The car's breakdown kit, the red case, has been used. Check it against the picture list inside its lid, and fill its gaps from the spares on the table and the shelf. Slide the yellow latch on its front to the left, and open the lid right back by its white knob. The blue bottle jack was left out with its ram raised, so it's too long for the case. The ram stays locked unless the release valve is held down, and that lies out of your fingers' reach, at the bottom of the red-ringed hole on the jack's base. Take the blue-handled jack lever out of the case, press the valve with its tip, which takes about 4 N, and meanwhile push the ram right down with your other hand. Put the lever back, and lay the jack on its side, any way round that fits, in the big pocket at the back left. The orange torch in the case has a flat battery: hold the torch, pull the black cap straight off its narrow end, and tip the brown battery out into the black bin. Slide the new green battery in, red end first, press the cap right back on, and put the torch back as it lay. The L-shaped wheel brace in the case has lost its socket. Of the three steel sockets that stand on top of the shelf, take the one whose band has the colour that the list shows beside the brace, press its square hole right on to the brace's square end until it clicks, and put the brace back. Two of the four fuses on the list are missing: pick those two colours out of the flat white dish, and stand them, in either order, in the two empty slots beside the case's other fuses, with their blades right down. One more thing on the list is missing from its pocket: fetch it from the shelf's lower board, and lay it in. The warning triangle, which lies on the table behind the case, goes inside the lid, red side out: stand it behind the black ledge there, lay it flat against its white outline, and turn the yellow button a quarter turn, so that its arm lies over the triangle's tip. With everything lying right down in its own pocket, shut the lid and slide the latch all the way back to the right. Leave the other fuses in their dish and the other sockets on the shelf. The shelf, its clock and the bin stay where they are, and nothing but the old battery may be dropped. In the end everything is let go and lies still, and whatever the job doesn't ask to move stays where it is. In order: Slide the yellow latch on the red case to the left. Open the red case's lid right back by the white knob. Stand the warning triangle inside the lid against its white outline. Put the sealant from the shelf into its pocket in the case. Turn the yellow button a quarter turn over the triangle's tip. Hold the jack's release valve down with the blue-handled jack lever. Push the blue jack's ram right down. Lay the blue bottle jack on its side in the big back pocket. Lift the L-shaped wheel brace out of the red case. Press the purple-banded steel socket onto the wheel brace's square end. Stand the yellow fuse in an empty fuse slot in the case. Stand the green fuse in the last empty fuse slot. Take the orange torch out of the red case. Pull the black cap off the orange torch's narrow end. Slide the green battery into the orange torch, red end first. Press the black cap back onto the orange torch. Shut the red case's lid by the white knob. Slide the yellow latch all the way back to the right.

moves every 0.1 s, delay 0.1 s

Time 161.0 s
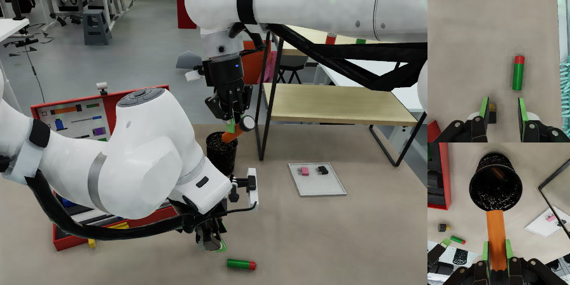C538 R520601397523593472575501566026e579536329 L511630339536593500499500400037e416505277

R499493504491500492490 L514499490500502501495
R499498506496500495490 L509499495
R503495503 L505499497500501500500
R503492501 L505500496500502501500
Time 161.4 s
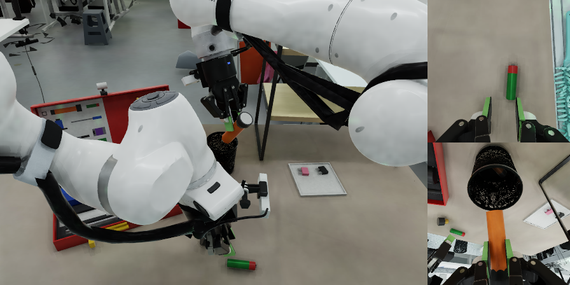C538 R519600397531589465575500566026e571549334 L515630336535594499497500400032e418505277

R504497500 L507500495
R503501501 L507499496500502501500
R502499501 L505499496
R500497500 L506499495
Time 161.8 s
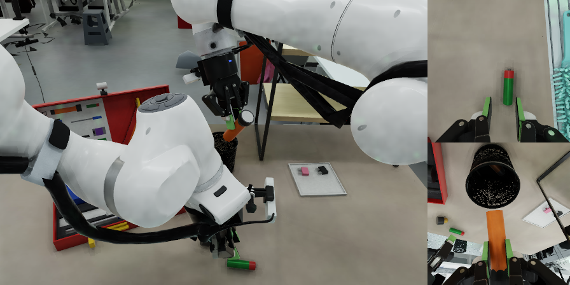C538 R520599398531589465575500566026e572548334 L517631334534594498493501400032e420505277

L505499497500501501500
L503499499
hold
hold
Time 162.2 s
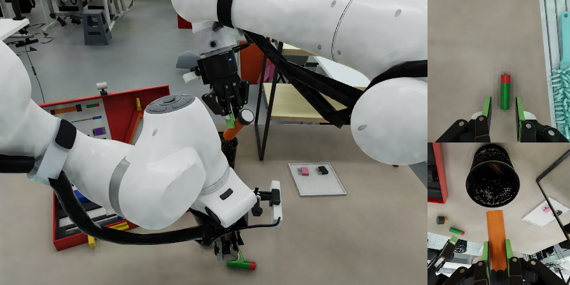C538 R520599398531589465575500566026e572548334 L519631333533594498493501400032e421505278

hold
L498507499499501499500
L497514498
L497518498500502499500
L499510500
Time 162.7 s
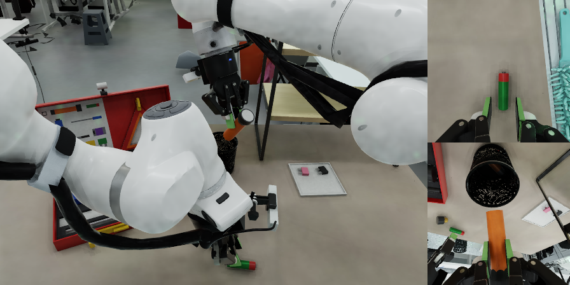C538 R520599398531589465575500566026e572548334 L517636333533594497491500400032e422506278

L501506499
L500506500
L500509500
L501508500
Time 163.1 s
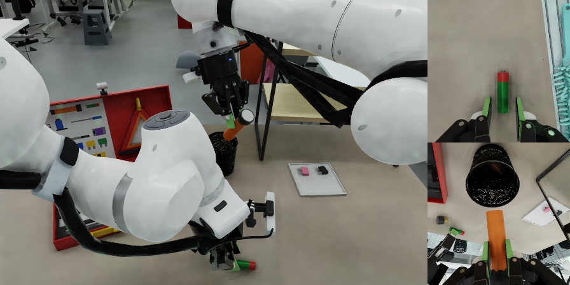C538 R520599398531589465575500566026e572548334 L517638333533594497490500400032e424506280

L501506500
L501507500
L501505500
L502503500
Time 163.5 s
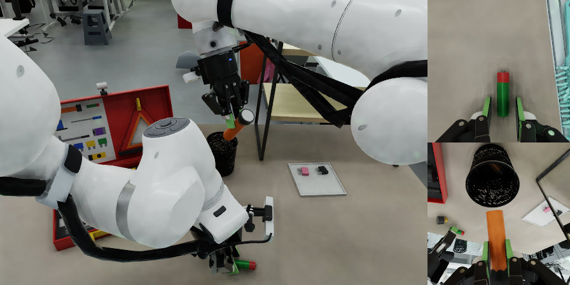C538 R520599398531589465575500566026e572548334 L517641333534594497490500400032e426507280

hold
L501500500500500500468
L501501500500500500468
L501500500500500500470
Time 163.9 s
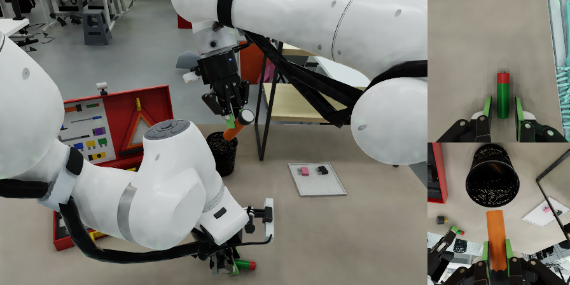C538 R520599398531589465575500566026e572548334 L518641333534594497490500400026e427507281

L500501500500500500478
L499501500500500500483
L499501500500500500483
R500498500503500503490 L499486500500500500484
R502498498506500505490 L499486500
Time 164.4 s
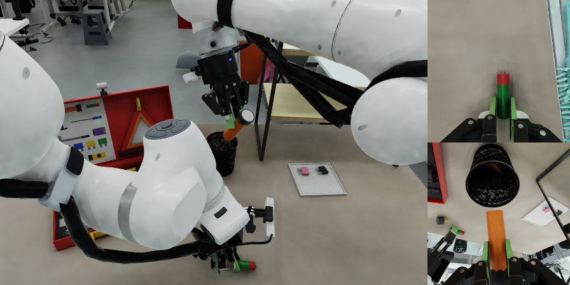C538 R520599398530589466575500566026e575543332 L518641333534594497490500400016e425507280

R505496494510501509490 L499473500
R505498493507501507490 L498483500
R504501494509500508490 L498476508503502502490
R503501496510500509490 L496473516507504503490
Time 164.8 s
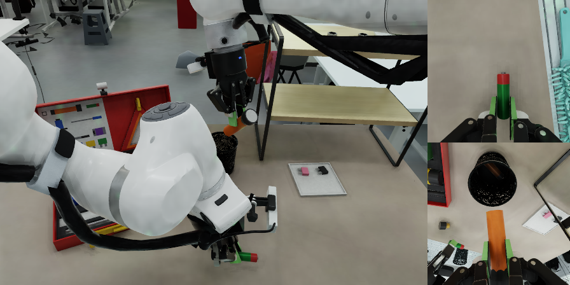C538 R521597397520595477575500566026e586526323 L518632333533594498489502401016e420505278

R505499495510500509490 L496472517507503503490
R507497493509500508490 L495475518507504503490
R503500496511500509490 L495477522510506504490
R504500496511500509490 L495476524510506504490
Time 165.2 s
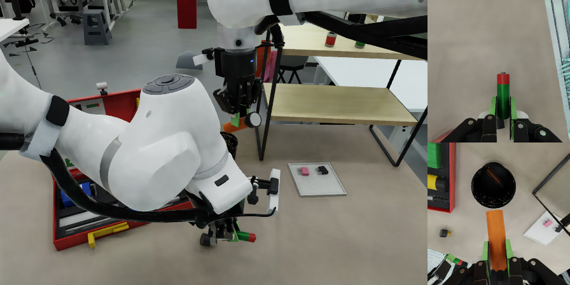C538 R521596396507599492575500566026e593515310 L516622342529595507481513403016e416505275

R506498492509500510490 L494474522510506505490
R504499493507499511490 L494475523511506505490
R505501494507499511490 L495476523510505504490
R505500491505497512490 L494476523510505504490
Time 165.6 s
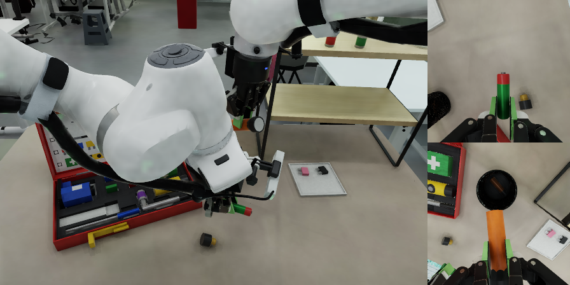C538 R523595393493600503574503567026e598508297 L514612352524595519472526408016e413504274

R504501489503496514490 L494475524511506505490
R505501491502496513490 L495475523510505504490
R506501491503496513490 L495475522510505504490
R503500490504496514490 L494475524511507504490
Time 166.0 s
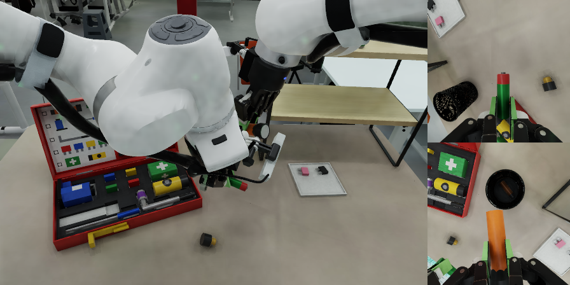C538 R524595390477597505569512571026e601505287 L512604360521593529463535414016e412504273

R505500491504497513490 L494476524511505504490
R505500490503497513490 L495475523510505504490
R502499489503496514490 L495474524511506505490
R505500491503496513490 L494474523510506504490
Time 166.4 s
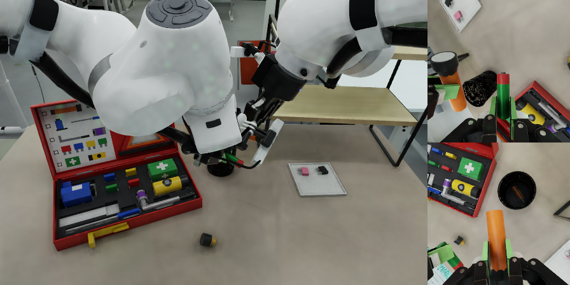C538 R525595385460591507562521576026e604504279 L511595369519589541453545424016e411504272

R505500490503496513490 L494475523511506504490
R503499490503496514490 L495477521511506504490
R504499492503497513490 L495478521510505504490
R504499496502499507490 L497487511505502502490
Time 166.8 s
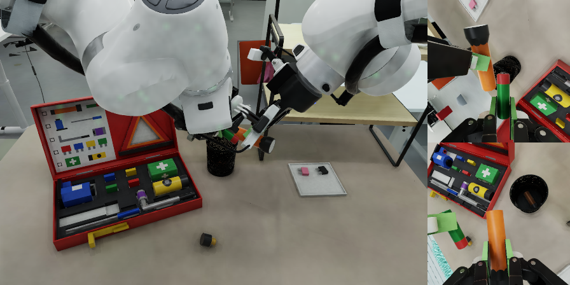C538 R527596381442581507551530581026e607503274 L508585379518583553442552437016e410504272

R502498495502498508490 L498489509506503502490
R502498493503497510490 L498488509509505503490
R506500492503497511490 L496486512510504503490
R504499494502498508490 L496490508507503502490
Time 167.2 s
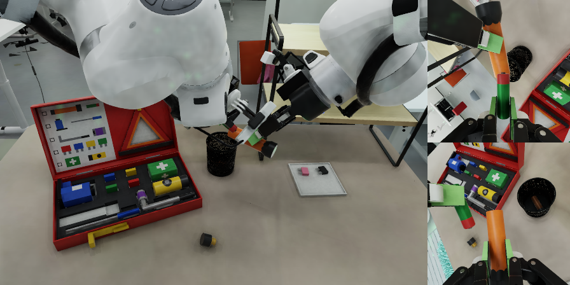C538 R527596379434574506545533583026e608503272 L508582383518579559437555445016e410504272

R502498495502498510490 L498494503503501501490
R503498494503497512490 L499497501
R505499493503497513490 L498497500
R503498495502498508490 L499497500
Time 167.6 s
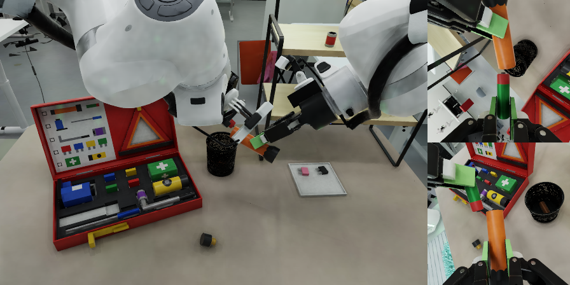C538 R528596376422563505534536587026e610503272 L507580384518577562435556448016e410504271

R502497497503497511490 L499497500
R501497497504495516490 L499497500
R504499498504494521490 L499498500
R504501500504494520490
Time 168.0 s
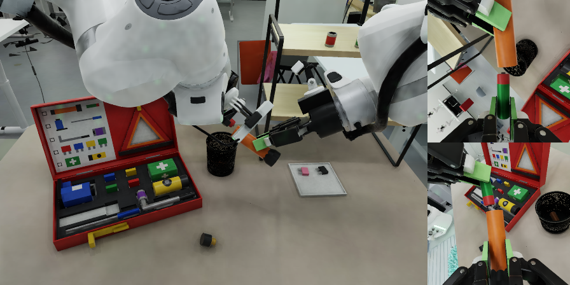C538 R528595374411546501520539590026e611503275 L507580384517577562436556448016e410504271

R501498501503497512490
R501499502501500504490
R500497502
R500498501
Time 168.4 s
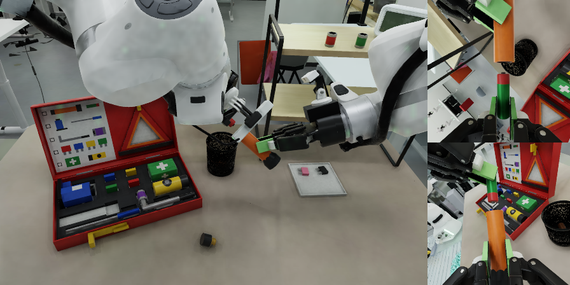C538 R528595373407536498513539591026e611503280 L507580384517577562436556448016e410504271

R502500501
R502500501
R502499501
hold
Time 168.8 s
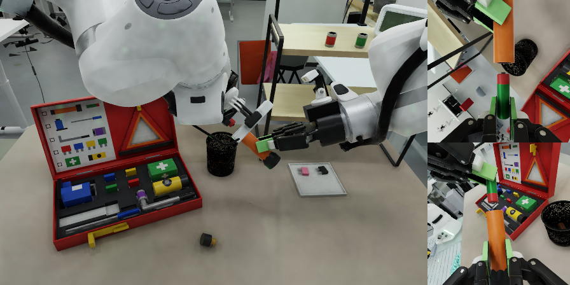C538 R529595374407536499514539591026e611503279 L507580384517577562436556448016e410504271

hold
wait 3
L503503499500500498490
L506506498
L507507498
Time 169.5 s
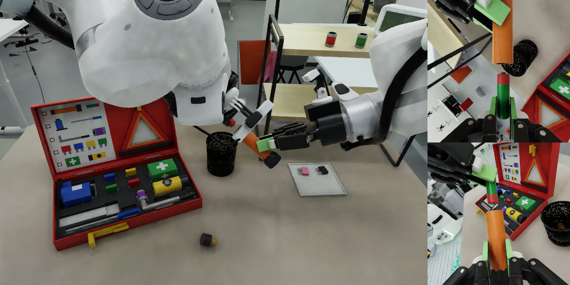C538 R529595374407536499514539591026e611503279 L508580384518577562436557448016e410504271

L507506499
L507503499
L507503499
L507504499
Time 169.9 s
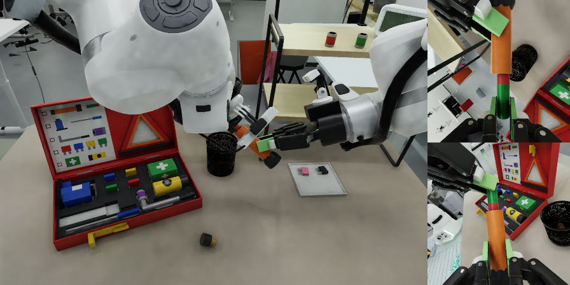C538 R529595374407536499514538591026e611503279 L510582383518576562437557448016e411504272

L508505498
R498498500 L511506496
R497497500 L512507495
R497497500 L514508495
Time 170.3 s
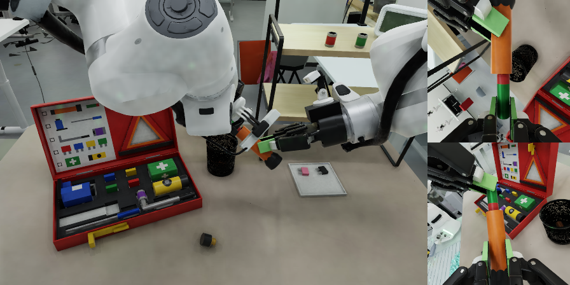C538 R530596374407537499514538591026e611503279 L510583383517576563437557448016e412504272

R496496500 L515508494
R495494501 L516508493
R493493501 L517509492
R493492501 L517508492
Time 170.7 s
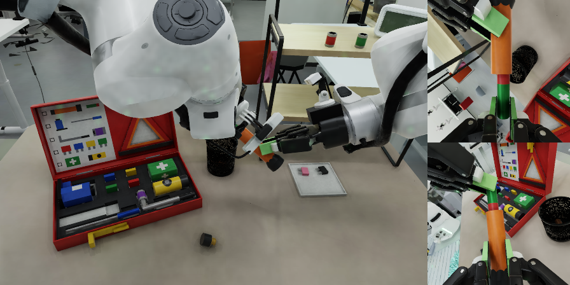C538 R531597374407538499515538591026e612503279 L511584383516576563437557448016e413504273

R492492501 L517508492499501497490
R491491501 L516507492499501497490
R491491501 L515507492499502498490
R491491501 L515507492498503498490
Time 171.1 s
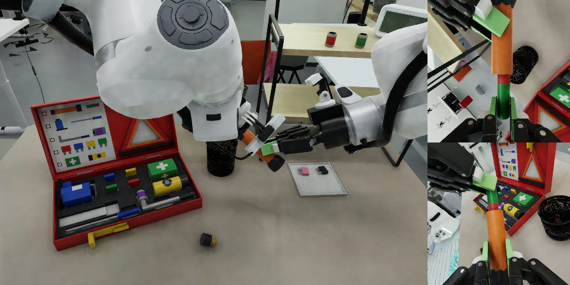C538 R531597374407538500515538591026e612503279 L512584383516576563437558447016e413504273

R491491501 L515507492498503498490
R491491501 L515507492498502498490
R491491501 L515507492499502498490
R491491501 L515506492499502498490
